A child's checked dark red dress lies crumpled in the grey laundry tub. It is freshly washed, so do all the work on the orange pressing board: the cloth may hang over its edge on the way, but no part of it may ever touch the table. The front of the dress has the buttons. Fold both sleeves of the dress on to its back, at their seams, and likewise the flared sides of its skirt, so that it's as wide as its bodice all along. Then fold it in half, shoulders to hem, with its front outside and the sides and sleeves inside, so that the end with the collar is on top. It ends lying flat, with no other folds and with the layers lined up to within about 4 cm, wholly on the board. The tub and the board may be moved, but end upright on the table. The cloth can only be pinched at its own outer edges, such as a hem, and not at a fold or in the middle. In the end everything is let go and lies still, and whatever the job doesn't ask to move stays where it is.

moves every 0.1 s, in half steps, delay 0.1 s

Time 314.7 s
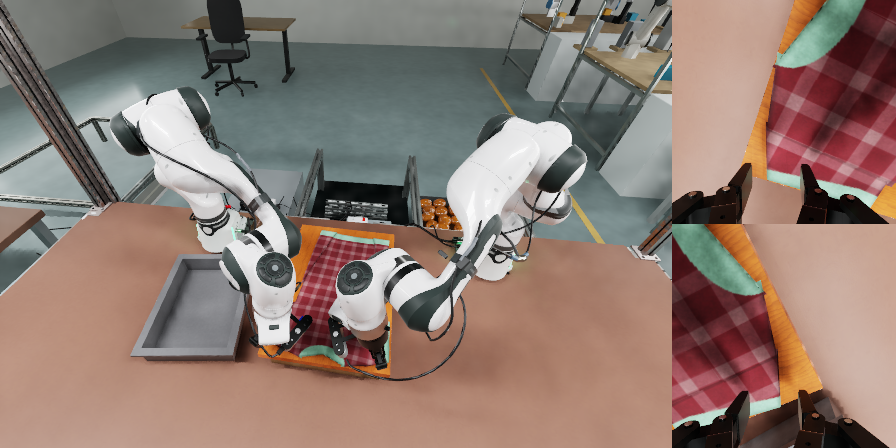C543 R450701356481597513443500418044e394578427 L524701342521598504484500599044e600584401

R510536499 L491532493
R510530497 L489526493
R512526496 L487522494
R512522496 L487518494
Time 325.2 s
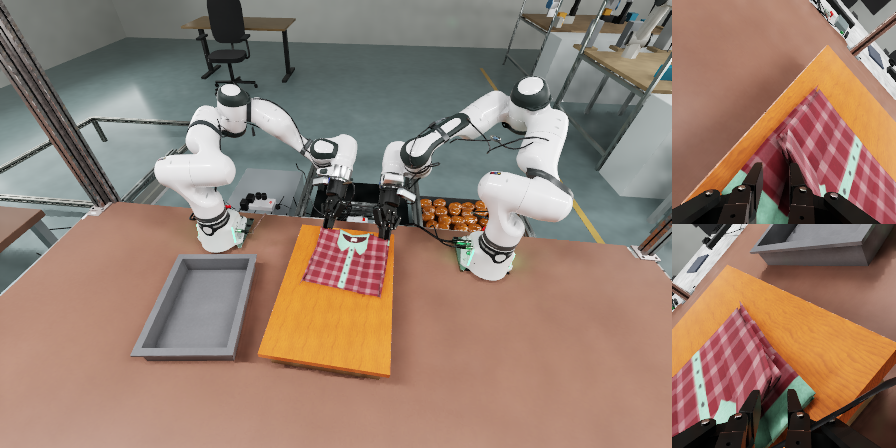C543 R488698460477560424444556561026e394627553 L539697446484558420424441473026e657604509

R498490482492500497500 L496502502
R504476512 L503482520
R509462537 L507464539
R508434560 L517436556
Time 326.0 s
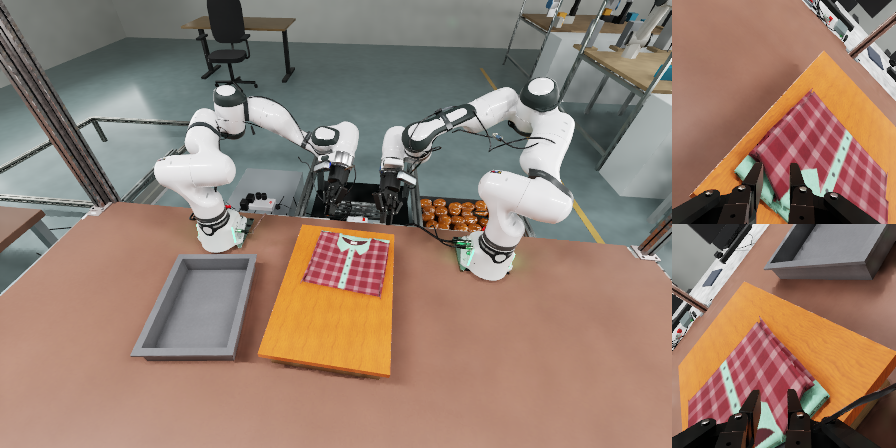C543 R489680467478556420447562558026e389627553 L542682457486558420423443472026e667604505

R438366522509498505500 L562354480
R451414510511498507500 L547398472
R464462503511496509500 L530442470
R477500497511496511500 L516480468494500501500
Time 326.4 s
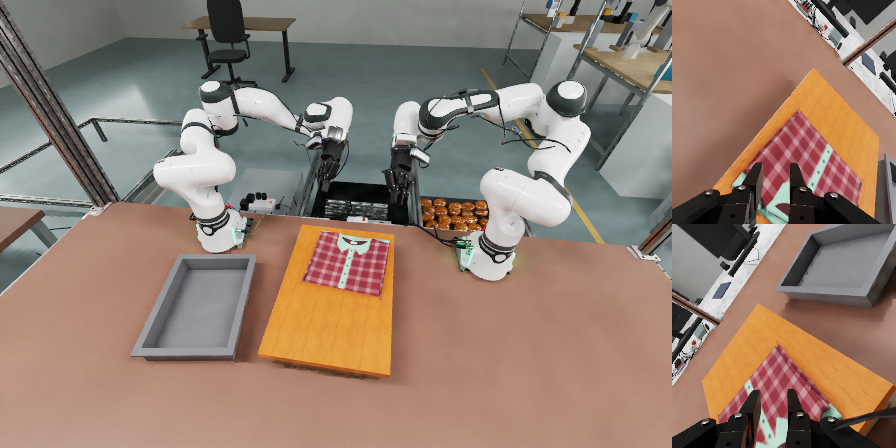C543 R483662471479556420448563558026e382624553 L549664459484560422423442472026e678604500

R485514494509496511500 L510494464492498499500
R489514493507496511500 L508494467492498499500
R491514495507496509500 L506494469492498499500
R494512497509496507500 L505496475
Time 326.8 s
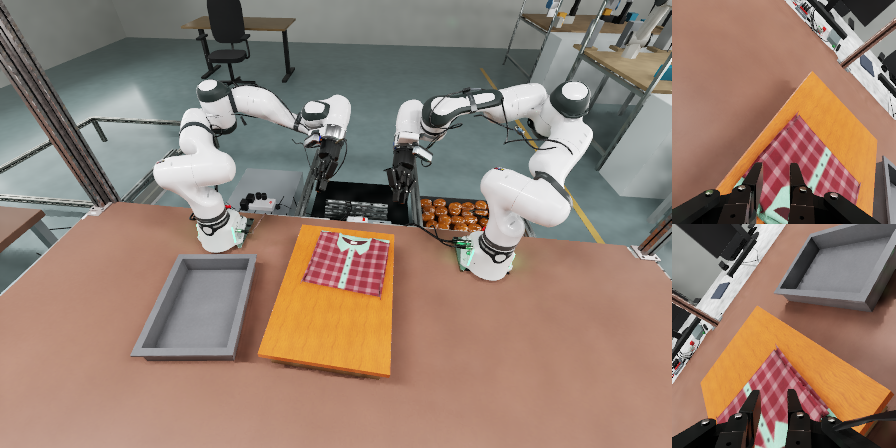C543 R482662470477556420447562558026e381622553 L550664456484559421423442473026e679604499

R498510500509498505500 L502498484
R500508502506498503500 L499498494
R502506504
R504504503 L496500502
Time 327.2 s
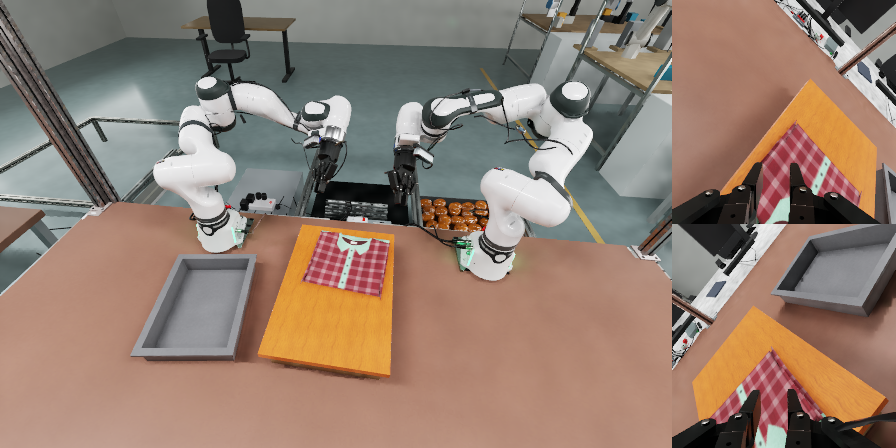C543 R481664470476558422445558560026e381619552 L551663454485557419423442473026e679604499

L496500502
hold
hold
R500496498
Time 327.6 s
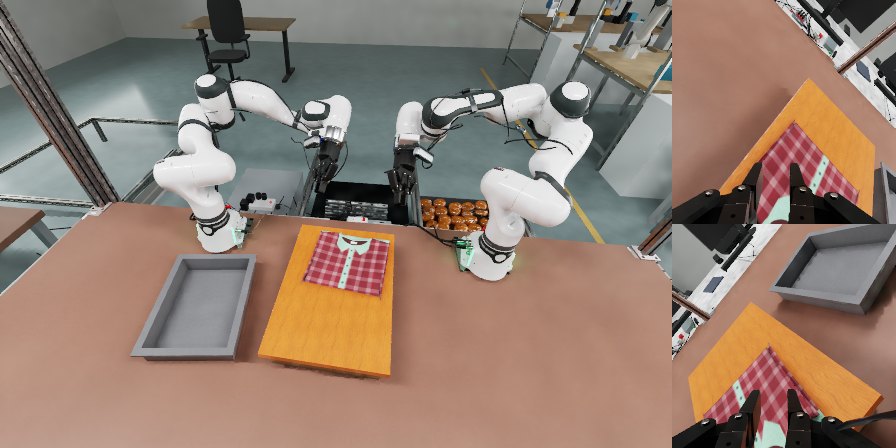C543 R481664470477559423444557560026e381617552 L550663454485557419423442473026e679604499

R500496498
R500496498 L502504502
R500496498 L502504502
R500496498 L502504502
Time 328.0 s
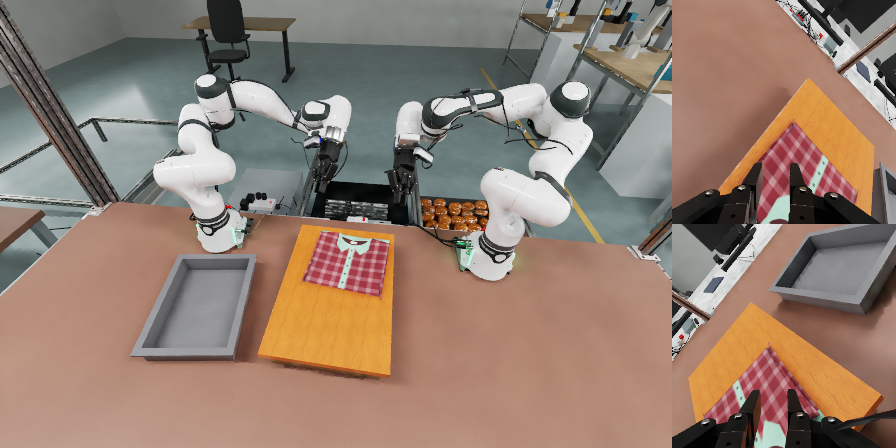C543 R481664470477559423444557560026e381617552 L550663454485557419424441473026e680604499

R500496498
R500496498
R500496498
hold
